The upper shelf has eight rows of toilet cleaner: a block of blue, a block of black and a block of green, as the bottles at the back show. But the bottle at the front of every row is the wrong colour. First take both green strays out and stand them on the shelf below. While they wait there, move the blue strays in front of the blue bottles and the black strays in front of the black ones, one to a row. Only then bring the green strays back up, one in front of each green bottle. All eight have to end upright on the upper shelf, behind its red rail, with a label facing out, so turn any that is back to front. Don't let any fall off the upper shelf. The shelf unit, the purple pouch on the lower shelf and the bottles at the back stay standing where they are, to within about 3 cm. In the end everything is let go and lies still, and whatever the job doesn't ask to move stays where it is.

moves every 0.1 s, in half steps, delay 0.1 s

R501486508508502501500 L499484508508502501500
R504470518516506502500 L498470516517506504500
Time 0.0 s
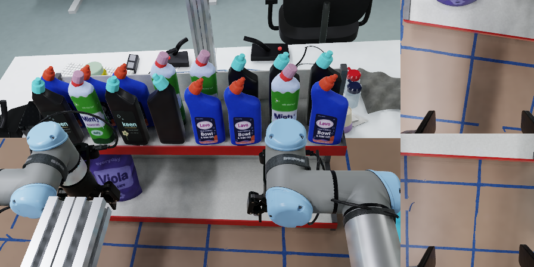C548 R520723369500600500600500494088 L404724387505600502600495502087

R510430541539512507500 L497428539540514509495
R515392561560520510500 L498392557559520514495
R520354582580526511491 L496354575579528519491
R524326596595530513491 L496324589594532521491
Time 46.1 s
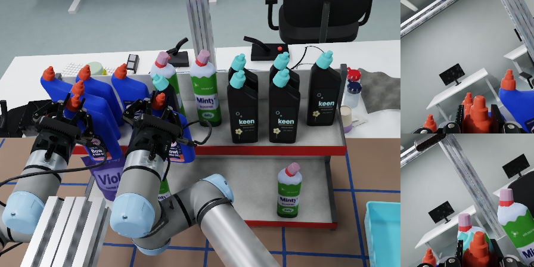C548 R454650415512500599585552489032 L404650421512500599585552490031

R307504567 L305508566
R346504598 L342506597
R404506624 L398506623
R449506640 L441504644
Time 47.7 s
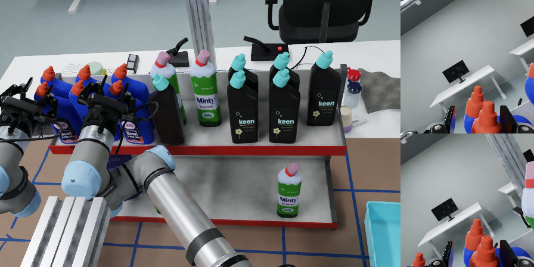C548 R425658442513500599585552489054 L375658448511499599585552491052

R500506502 L498510502
R500506502 L499510504
R500506502 L499510504
R500506502 L499510504
R500506502 L499510504
R500504502 L498508502
R498504502 L498508502
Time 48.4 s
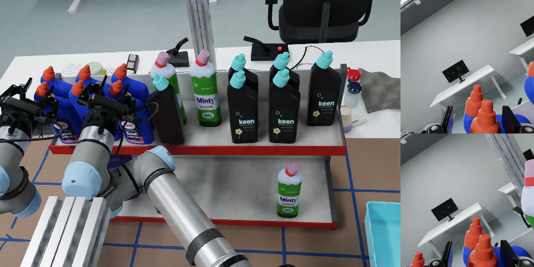C548 R425659442513500599585552489054 L375658448511500599585553490054

L498506502
L498506502
L498506502
L498504500
L500504500
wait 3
R499500482 L498502486
R497500466 L496502472
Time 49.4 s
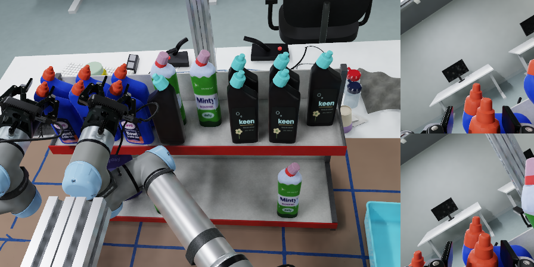C548 R425659443513500599585552489054 L375659448511500599585552490054

R496498416499500494500 L491500433
R498492371499500490500 L486498397
R527488365497500462500 L485498379502500500516
R559484373493500434500 L484498371502500500516
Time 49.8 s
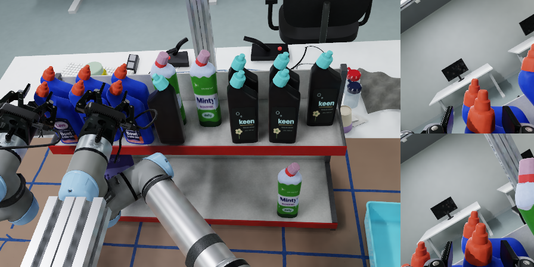C548 R425660435512500599586550489054 L374660442512501599585552490054

R590482405491500410506 L489498392502500500533
R611480430489500394506 L492498414500500500533
R621480453488500389508 L494498442500500500522
R624480464488500387507 L495498466500500500517
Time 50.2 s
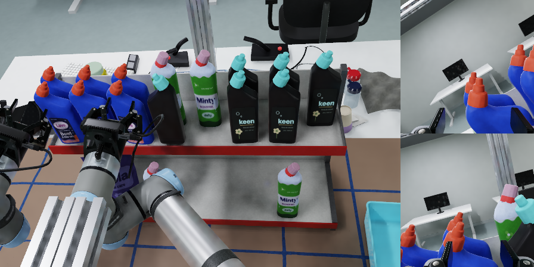C548 R433658423512500599597519488057 L373659428512500599585552490076

R613482472488500397500 L497498482500500500506
R602482478489500409500 L499498490
R580486483492500428500 L499498494
R561488487494500446500
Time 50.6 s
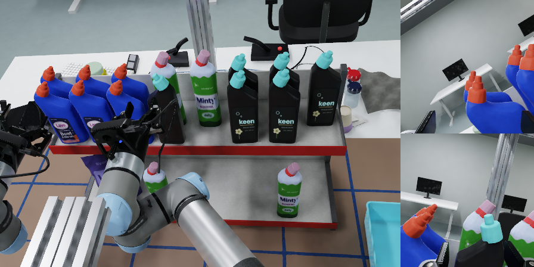C548 R447657419512500599596475488062 L373659425512500599585552490087

R539490490497500466500
R525492492499500480500
R513494494499500490500
R510494497
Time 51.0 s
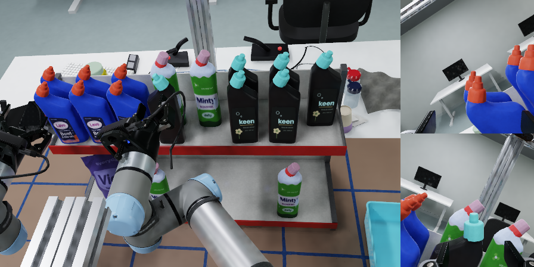C548 R452656418512499599590458489062 L373659425512500599585552490087

R506496497
R504496497
R504496497
R504496497
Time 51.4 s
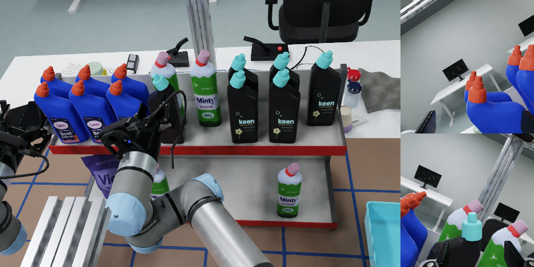C548 R453656418512500599590457489062 L373659425512500599585552490087

R504496497
R502496498
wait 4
R500500514
R502500530
R505500562
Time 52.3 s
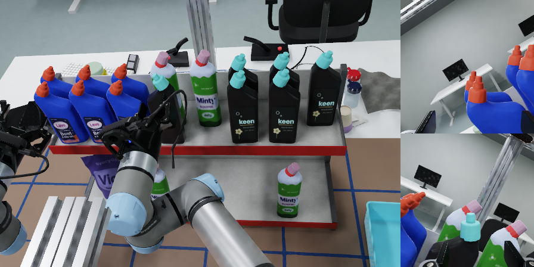C548 R453655418512500599590457489062 L373659425512500599585552490087

R507504592
R509504606500500500495
R512504613500500500495
R510504598500500500493
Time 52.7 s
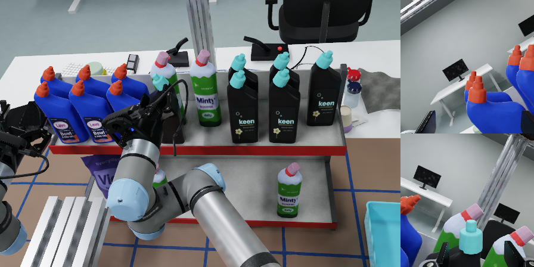C548 R454655427512499599590457489062 L373659425512500599585552490087

R509504580
R506504556500500500460
R503504536500500500460
R501506520500500500460
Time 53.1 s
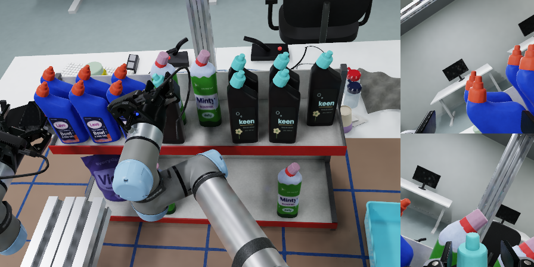C548 R455654437512499599590457489055 L373659425512500599585552490087

R500506512500500500460
R499506506500500500461
R501504504500500500468
R501484504500500500468
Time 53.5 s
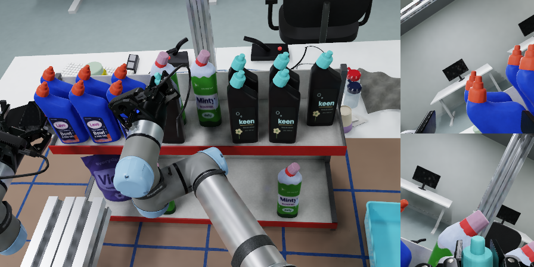C548 R455655438512499599590457489033 L373659425512500599585552490087

R501462504500500500468
R500448502
R500438502
R500448500
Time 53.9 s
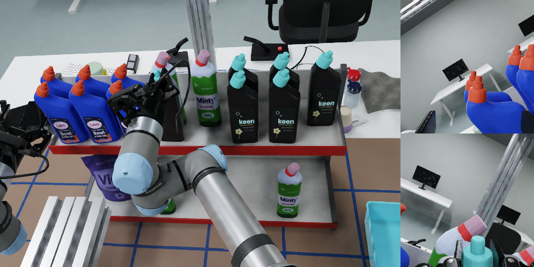C548 R455652439512500599590457489033 L373659425512500599585552490087

R500460498
R500474498
R500484498
R500490498
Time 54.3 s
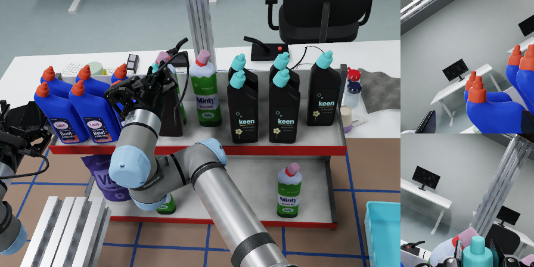C548 R455647439512500599590457489033 L373659425512500599585552490087

R500494498
hold
hold
hold
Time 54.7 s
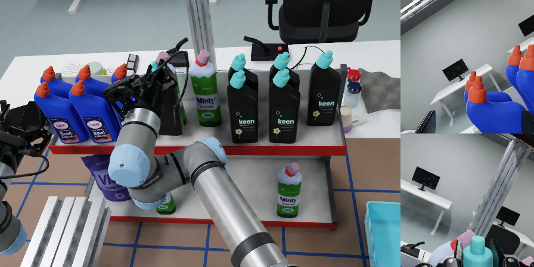C548 R455646439512499599590457489033 L373659425512500599585552490087

hold
R500498484 L515502490503504494500
R497496466 L529504478504510487500
R491486419 L571510448512524472500
R487478377 L610516420518536459500
R497464335 L646520391524550444500
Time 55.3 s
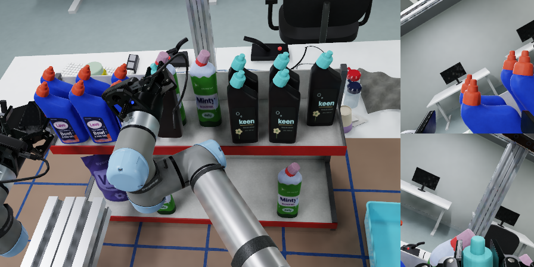C548 R455645434512499599590457489033 L376659423516497599587548488087

R509450307 L674522371527558436500
R541434300 L688526357530566429500
R569422302500498500490 L697528349532568425500
R594412309 L700528345532570423500
